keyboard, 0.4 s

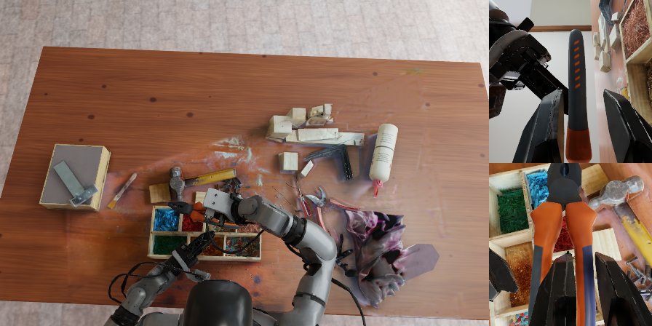R -75 948 228, -67 72 18, 25 0 97, 17. L -77 957 161, 75 1 66, 0 100 -2, 30. Camera 1092, 1 94 35, 100 -1 0

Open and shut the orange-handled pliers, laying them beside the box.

R> x17 L> a1
